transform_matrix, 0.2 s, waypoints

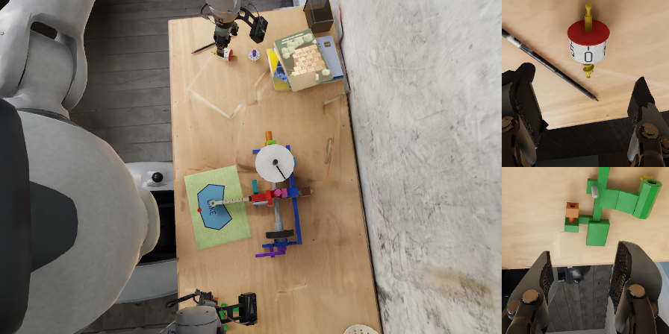R 181 -234 87, -2 -4 -100, -4 -100 4, 50. L 286 542 81, -8 3 -100, -33 -94 0, 70. Camera 310 -26 949, 2 19 -98, 99 -10 0
right matrix: 0.999 -0.038 -0.017 0.181 -0.039 -0.998 -0.044 -0.234 -0.015 0.044 -0.999 0.087; gripper: 0.050
left matrix: 0.939 -0.335 -0.081 0.286 -0.334 -0.942 0.027 0.542 -0.085 0.001 -0.996 0.081; gripper: 0.070

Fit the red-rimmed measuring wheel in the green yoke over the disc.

right matrix: 0.993 -0.104 -0.048 0.148 -0.107 -0.992 -0.063 -0.255 -0.041 0.068 -0.997 0.064
left matrix: 0.939 -0.335 -0.080 0.285 -0.334 -0.942 0.027 0.542 -0.084 0.002 -0.996 0.080
